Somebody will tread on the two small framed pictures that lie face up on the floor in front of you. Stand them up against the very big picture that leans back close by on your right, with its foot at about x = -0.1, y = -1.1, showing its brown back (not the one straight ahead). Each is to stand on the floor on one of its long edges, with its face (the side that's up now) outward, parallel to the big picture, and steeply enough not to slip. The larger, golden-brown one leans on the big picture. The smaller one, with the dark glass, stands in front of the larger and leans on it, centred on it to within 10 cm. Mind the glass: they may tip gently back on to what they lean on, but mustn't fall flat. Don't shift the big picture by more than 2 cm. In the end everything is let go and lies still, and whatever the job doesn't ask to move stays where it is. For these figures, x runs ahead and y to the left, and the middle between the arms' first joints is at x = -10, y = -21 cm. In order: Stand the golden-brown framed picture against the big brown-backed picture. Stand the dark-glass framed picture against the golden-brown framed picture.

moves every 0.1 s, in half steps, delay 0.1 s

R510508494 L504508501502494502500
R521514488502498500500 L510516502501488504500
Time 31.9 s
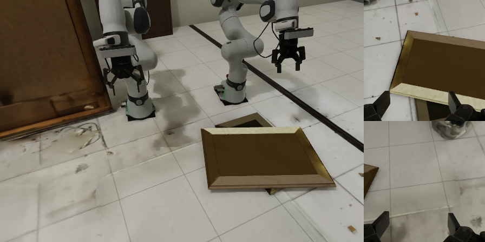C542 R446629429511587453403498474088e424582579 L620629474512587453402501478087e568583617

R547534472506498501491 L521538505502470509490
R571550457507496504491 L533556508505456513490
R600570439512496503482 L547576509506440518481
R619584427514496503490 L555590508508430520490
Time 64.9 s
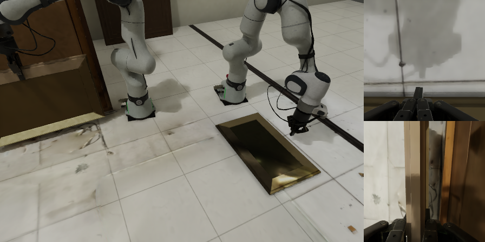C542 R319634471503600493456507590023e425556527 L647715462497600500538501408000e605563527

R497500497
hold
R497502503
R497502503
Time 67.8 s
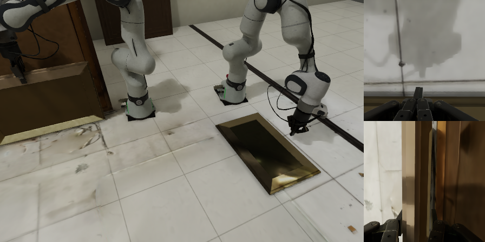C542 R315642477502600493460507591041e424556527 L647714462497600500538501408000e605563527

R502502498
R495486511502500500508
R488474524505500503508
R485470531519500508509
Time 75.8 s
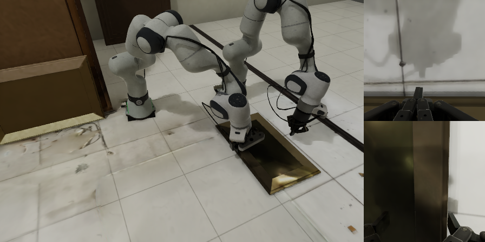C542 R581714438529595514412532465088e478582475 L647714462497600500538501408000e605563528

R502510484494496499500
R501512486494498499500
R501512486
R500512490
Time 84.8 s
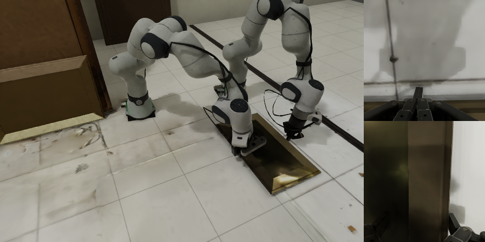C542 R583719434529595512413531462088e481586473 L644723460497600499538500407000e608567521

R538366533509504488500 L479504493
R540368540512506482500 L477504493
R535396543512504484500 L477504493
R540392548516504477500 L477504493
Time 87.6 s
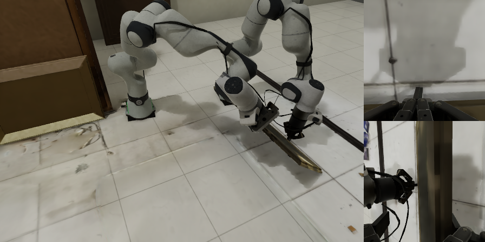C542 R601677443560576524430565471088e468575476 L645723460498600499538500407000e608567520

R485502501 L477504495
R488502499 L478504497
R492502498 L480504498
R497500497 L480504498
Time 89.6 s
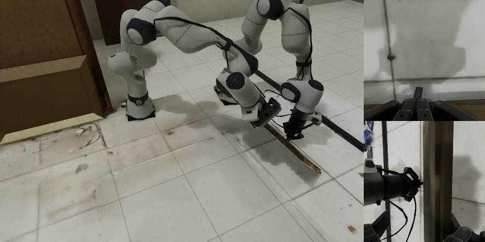C542 R603672445561576525431565469087e468573479 L644723459498600499537500407000e608567520

R523484505500502510471 L484504500
R509492498499502512482 L484504500
R498500491499504514465 L484504500
R492504488499504512481 L484504500
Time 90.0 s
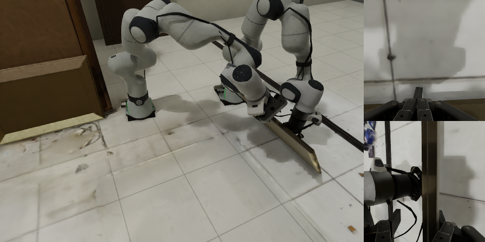C542 R607668447559577524429563469058e470573481 L644723459498600499537500407000e607567520

R489510487500504508465 L484504500
R488514489501504506481 L484504500
R486518489499504504483 L484504500
R484520488 L483504502
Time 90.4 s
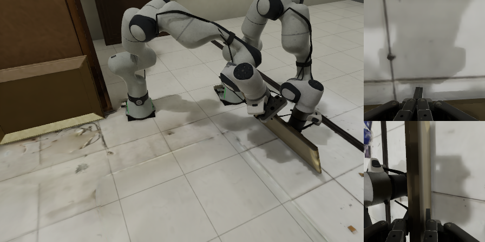C542 R605668446557579524428561469024e470572482 L643723459498600499537500407000e607567520

R488518491 L483504502
R494514492500502502477 L483504502
R497510493500502502478 L483504502
R497510493500502502478 L483504502
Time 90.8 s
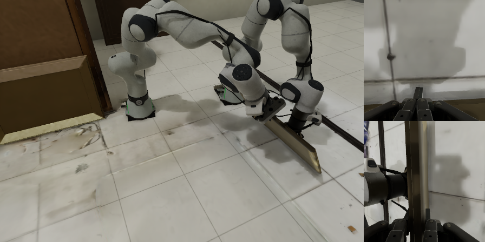C542 R604669445556580524427561469023e470572482 L643723459498600499537500407000e607567520

R497510493 L483504502
R497510493 L483504502
R497510493 L483504502
R499508496 L483504502
R501508496 L485504503
R501508496 L485504503
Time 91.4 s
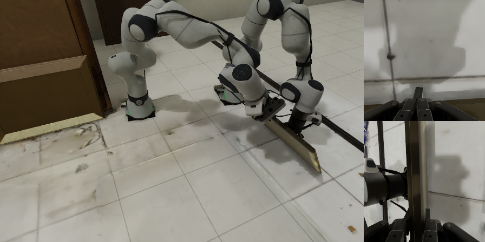C542 R603670445555580523427560469023e470572482 L643723459498600499538500407000e607567520

R502506498 L485504503
R502506498 L485504503
R504504499 L485504503
R504504499 L485504503
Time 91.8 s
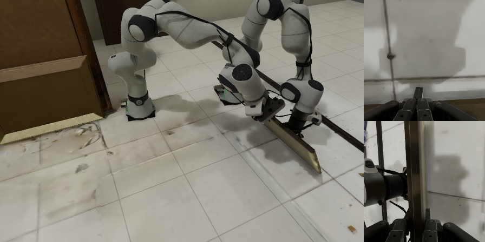C542 R603670445555580523426560469023e469572481 L643723459498600499538500407000e607567520

R504504499 L485504503
R504504499 L485504503
R504504499 L485504503
R504504499 L485504503
R506504499 L485504503
R506504499 L485504503
R506504499 L485504503
R506504499 L485504503
R506504499 L485504503
R500496498499500506490 L489496504
R497486495495500511490 L491490504
R480462489490500524490 L498474508
R463440483485500538490 L504458511
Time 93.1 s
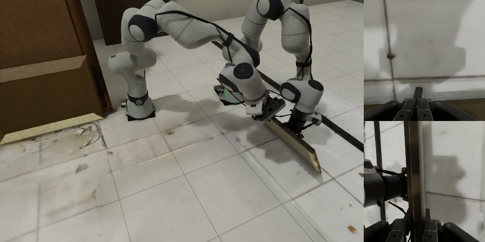C542 R603670445553582522424557468023e470572482 L643723459498600499538500407000e607567520

R426414467479500555490 L513430515500498500514
R389390454475502566490 L525402518500498500508
R350378439474504570490 L531368519500498500528
R327372430475506566490 L536344523498498498517
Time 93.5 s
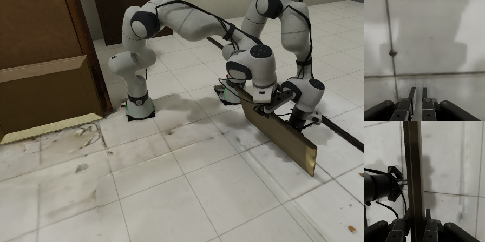C542 R597662442531594513414534463023e471570486 L642720458496600500537501407011e606565523

R310386426479510555490 L537326525498498498540
R301402428484514542490 L534320530499498496536
R303420437488520524490 L534330532499500496540
R295436443493526513490 L533344534499500494540
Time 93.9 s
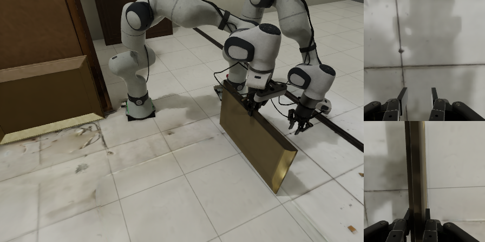C542 R571652430504600503406505466023e466566491 L644701457494600499538501408045e600559534

R282450450494530507490 L533376536501500494536
R272456456498532502490 L531404536502500492524
R275458463498534498490 L531434536504500493512
R282458467499532494490 L529454533504500493500
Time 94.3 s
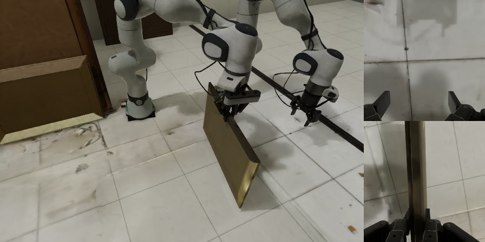C542 R538650416496600499401496486023e454560499 L645686458494600497538500407087e595556544

R290458469500530490490 L529466533504498493500
R296458470501528488490 L530468531504498493500
R302458467499528487490 L530468531504498493500
R305458466499528487490 L530468531504498493500
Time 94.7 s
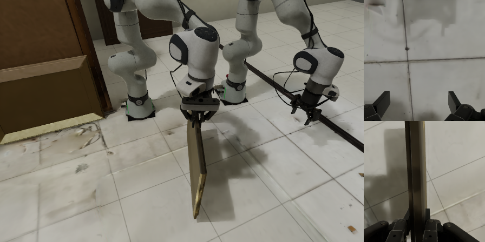C542 R510650408495600500400495503023e446556506 L645685458494600498538500407087e594556545

R309458467499528487490 L527468527501498494500
R311458467499528487490 L516474518
R310458471497528487490 L506484512
R309458473497526487490 L497496505
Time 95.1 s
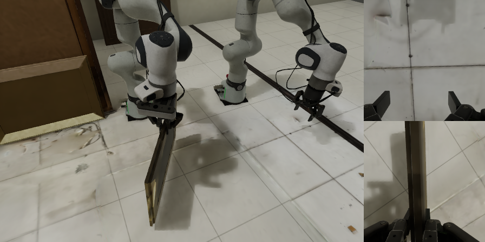C542 R479650400496600501402496521023e440555510 L649681461497600499539500408087e593555547

R307458481494526488490 L493506503
R306458489494526490490 L494510501
R305458499494526490490 L496510499
R305458509494526492490 L497506497
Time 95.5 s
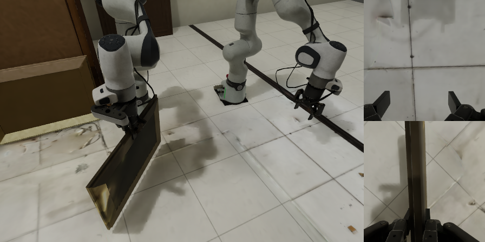C542 R449650394498600501408498539023e436555510 L649681462497600499539501408087e592555549

R304458523494526492490 L499504494
R304458533493526494490 L500502492
R307458546493526494490 L500502492
R311458558493526494490 L500502492
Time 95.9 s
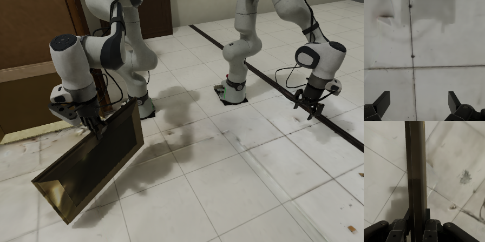C542 R418650395499600501417498556023e432555511 L648681463497600499539501408087e592555549

R316458571493524494490 L499502494
R320458580493524494490 L501504496
R327458594491524494490 L500504498
R333460604491526494490
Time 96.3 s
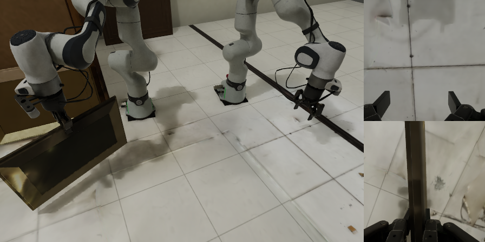C542 R383649405499600501430498571023e428555514 L648681462497600499539500408087e592555549

R340460616491526494490
R345460623491526494490
R351460630491524494490
R357460634491524496490
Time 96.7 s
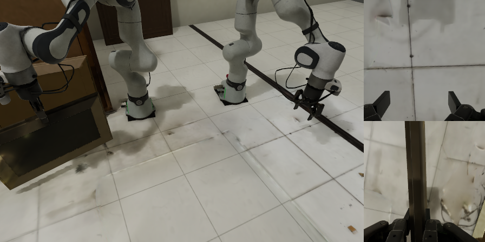C542 R360649419499600501443499582023e426555516 L648681462497600499539500408087e592555549

R365464633491522496490
R372464631491522496490
R390474625491516496490
R404484618490510498490
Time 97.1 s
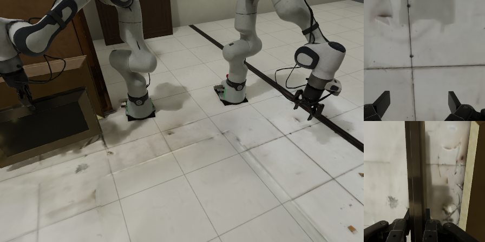C542 R338650440500600501457499590023e424555520 L648681462497600499539500408087e592555548

R428498601490502498490
R448508585490498498490
R468508558490494498490
R482504541490492498490
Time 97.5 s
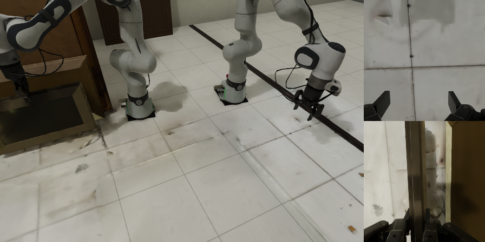C542 R325653457501600499464501593023e423556522 L648682462497600499539500408087e592555548

R494492519492490498490
R499482506492490498490
R500476500492490498490
R498474500492490498490
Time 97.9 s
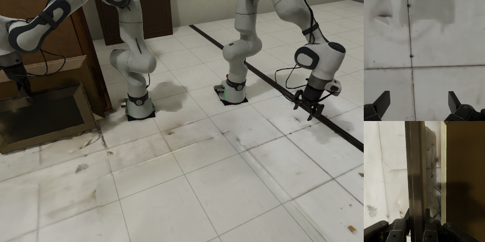C542 R324656460501600499464501593023e422556522 L648682462497600499539500408087e592555548

R498474500492492498490
R498474500492492498490
R498474498492494498490
R502476498492496498490
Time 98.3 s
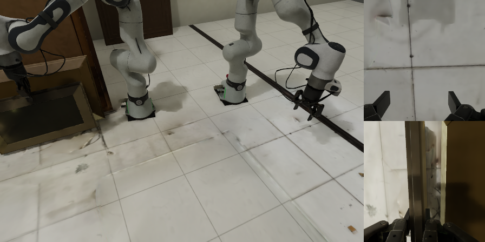C542 R324655460501600499462501592023e422556522 L648682462497600499539500408087e592555548

R507480495493498496490
R513486495493498494490
R516492493495500495490
R513498495
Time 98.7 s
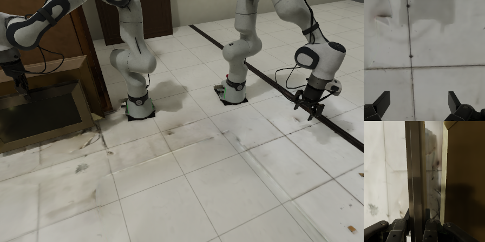C542 R323652460501600496460504592023e423556524 L648681462497600499539500408087e592555548

R507502495
R505504497
R502506500
R500506502
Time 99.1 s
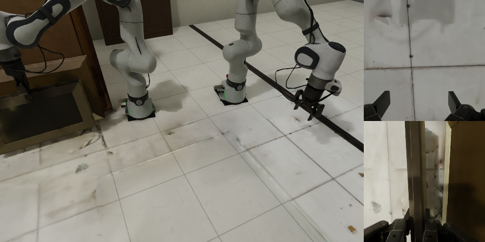C542 R324652460502600495460505591023e423556525 L648681462497600499539500408087e592555548

R500504502
R500504500
hold
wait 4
R493504521
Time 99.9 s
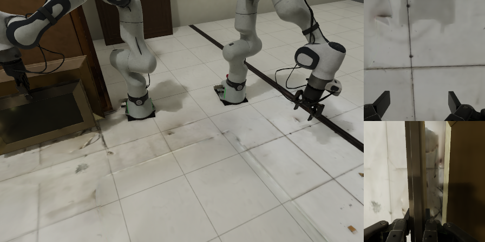C542 R325652460503600495460505592023e423556525 L648681462497600499539500408087e593555548

R486506542500504502490
R481508565498506502490
R478508579498508502490
R482512570496504501490
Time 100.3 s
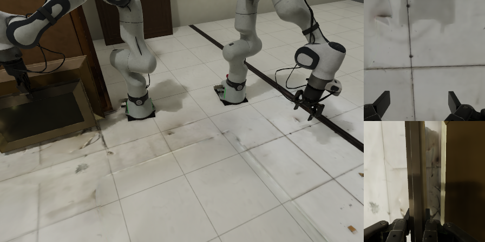C542 R323653464503600495464506593023e423556525 L648681462497600499539500408087e593555548

R487516550495498503490
R491518529495494503490
R495520513497492503490
R496514507497492503518
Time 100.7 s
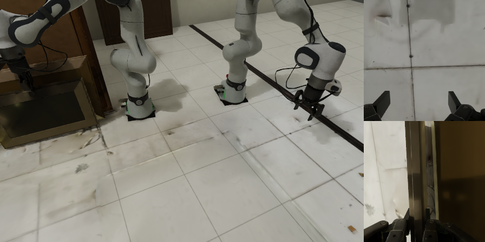C542 R322656471504600493467508594023e423556528 L648681462497600499539500408087e593555548

R497506505497492503518
R495502505497494503518
R498504508500494502510
R500508508500494500500
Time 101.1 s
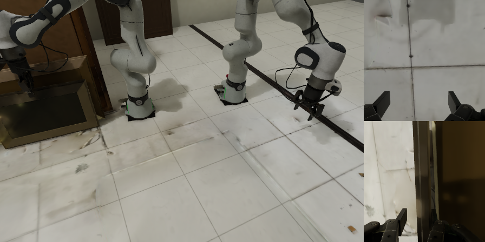C542 R321656471503600492467508594041e423556528 L648681462497600499539500408087e593555548

R502512509502494500500
R502512511502494500500
R502512511
R500512508
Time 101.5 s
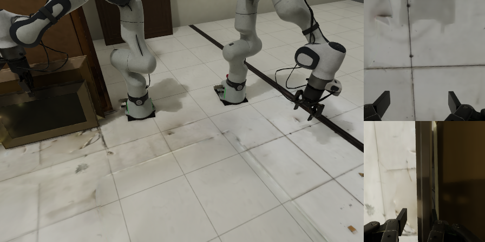C542 R321656471503600492465509593041e423556529 L648681462497600499539500408087e593555548

R501510506
R500506502
R496494509506500501508
R492482519509500504508
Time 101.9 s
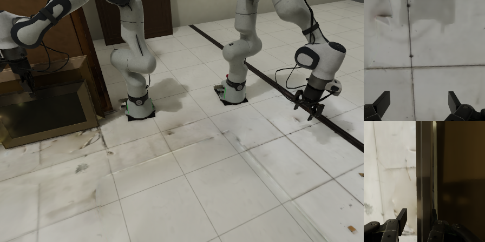C542 R321657472503600492464509593041e423556529 L648681462497600499539500408087e593555548

R485484529521500509509
R483486537532502511500
R485490540542504516500
R485496540545506516500
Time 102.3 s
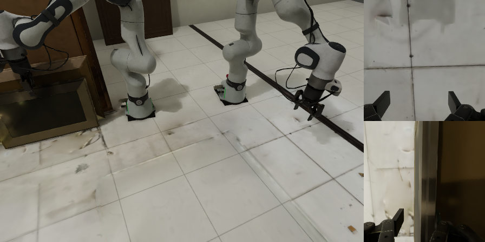C542 R319657477497600503462497592050e424556528 L648681462497600499539500408087e593555548

R484502542547506517505
R484508545550506515505
R487492540539508511505
R489474530529508509500
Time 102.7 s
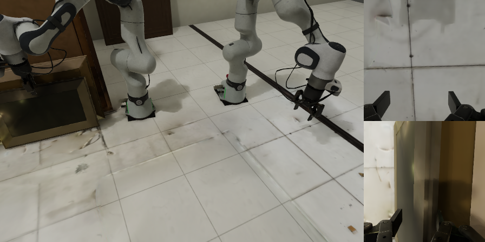C542 R318657482489597523462475589055e424556526 L648681462497600499539500408087e593555548

R489454522519508506500
R487438520515508505500
R490446516511508505500
R493460513509508504500
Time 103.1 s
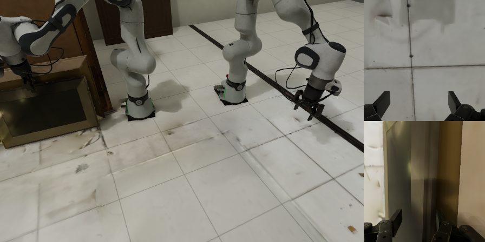C542 R317653484488595528463469588055e424556525 L648681462497600499539500408087e593555548

R497474512507506504500
R499482512507506504500
R499482512507506504500
R500484510508506502500
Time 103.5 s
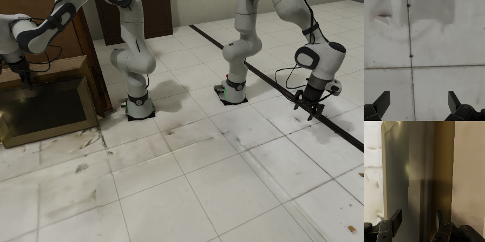C542 R316651484487595529463468587055e424556524 L648681462497600499539500408087e593555548

R501484506506506501500
R499488504
R500494502
hold
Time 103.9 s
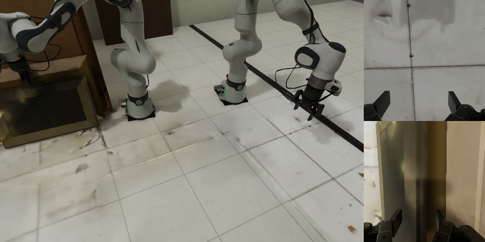C542 R316649485488594532466465587055e424556524 L648681462497600499539500408087e593555548

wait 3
R502496492
R505490487
R512476466
R520462447
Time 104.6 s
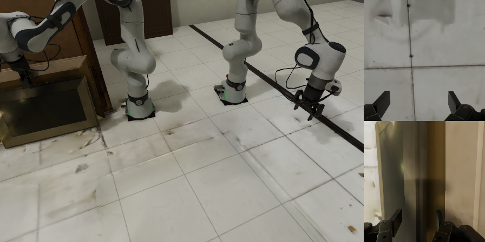C542 R316649485487594533466465587055e425556524 L648681462497600499539500408087e593555548

R531448419498500500511
R540440394496500499511
R549436376495500497521
R553436364495502497511
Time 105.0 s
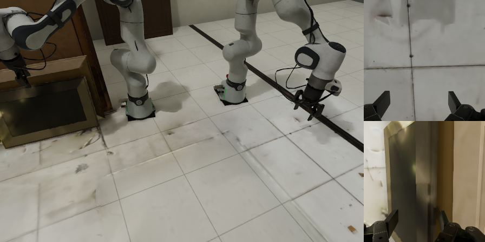C542 R320641475486593534466463586066e425555522 L648681462497600499539500408087e593555548

R548444369495502495518
R540454378497502495508
R526472403499502494510
R515486423499502494500
